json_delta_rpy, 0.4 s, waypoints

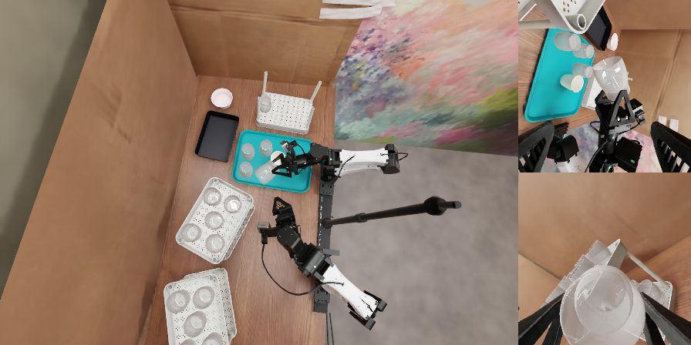R 290 -177 310, 93 36 2, 25 -59 -77, 61. L 253 -12 368, 36 -80 -49, 25 -42 87, 90. Camera 314 125 1310, 3 -27 -96, -99 -11 0

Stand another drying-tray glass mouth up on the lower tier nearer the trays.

{"right": {"position": {"x": -26.7, "y": 29.0, "z": 21.1}, "rotation": {"roll": 9.5, "pitch": -8.5, "yaw": 1.5}, "grip": 0.46}, "left": {"position": {"x": -4.9, "y": -14.6, "z": -1.2}, "rotation": {"roll": -7.2, "pitch": 8.0, "yaw": -1.3}}}
